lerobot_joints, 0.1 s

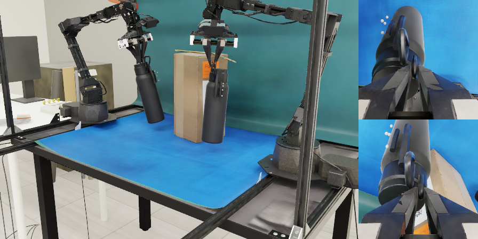R joints 1 -13 1 -4 96 -121, 11 -159 317, 7 11 -99, -52 85 6, 5. L joints 6 -26 15 6 88 7, 51 210 308, 13 -21 -97, -99 -1 -13, 5. Camera -990 -812 438, 76 60 -25, 62 -78 0
{"right_j1.pos": 1.4, "right_j2.pos": -12.6, "right_j3.pos": 0.5, "right_j4.pos": -4.0, "right_j5.pos": 96.1, "right_j6.pos": -120.9, "right_grip.pos": 8, "left_j1.pos": 6.0, "left_j2.pos": -26.2, "left_j3.pos": 15.0, "left_j4.pos": 6.0, "left_j5.pos": 88.1, "left_j6.pos": 7.2, "left_grip.pos": 8}

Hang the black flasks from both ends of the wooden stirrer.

{"right_j1.pos": -6.3, "right_j2.pos": -15.6, "right_j3.pos": 3.5, "right_j4.pos": -3.9, "right_j5.pos": 96.7, "right_j6.pos": -121.5, "right_grip.pos": 0, "left_j1.pos": 11.7, "left_j2.pos": -24.7, "left_j3.pos": 12.6, "left_j4.pos": 7.7, "left_j5.pos": 85.7, "left_j6.pos": -3.4, "left_grip.pos": 0}
